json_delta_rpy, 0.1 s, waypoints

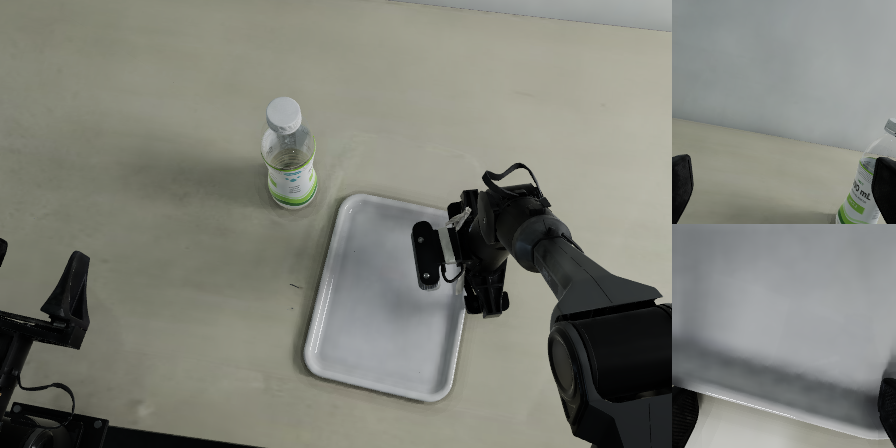R 324 -186 14, 2 4 -100, 96 27 3, 100. L 186 289 241, 100 -9 2, -9 -97 24, 100. Camera 5 -55 953, 35 6 -93, 16 -99 0

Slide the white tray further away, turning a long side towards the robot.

{"right": {"position": {"x": -8.4, "y": -23.6, "z": -2.0}, "rotation": {"roll": 0.6, "pitch": 0.8, "yaw": -20.2}}}
